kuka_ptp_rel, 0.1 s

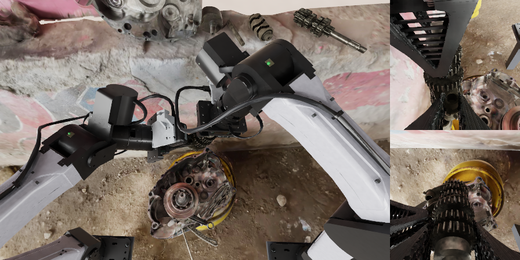R joints 41 109 120 -87 -12 35, 273 -13 257, 4 33 -94, 13 -94 -32, 43. L joints -28 75 60 -27 41 42, 257 38 240, 17 -84 -52, -98 -10 -17, 16. Camera 57 3 705, 44 3 -90, 3 -100 -2

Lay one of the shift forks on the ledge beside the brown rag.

R: GRIP(0.0)
L: PTP_REL {A1 1.43, A2 -0.69, A3 0.24, A4 -1.80, A5 1.23, A6 1.31}
L: GRIP(12.6)
